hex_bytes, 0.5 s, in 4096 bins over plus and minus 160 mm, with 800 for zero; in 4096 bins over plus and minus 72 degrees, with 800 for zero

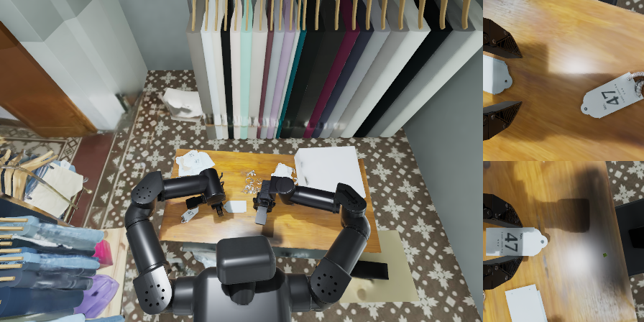R 114 1237 367, 0 100 0, -97 0 24, 43. L -111 1245 378, 4 100 3, -31 -1 95, 66. Camera 1285, 0 89 46, 100 -1 0

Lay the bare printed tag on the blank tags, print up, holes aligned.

80E9298198008099719E794F8407FB80181176F5D8
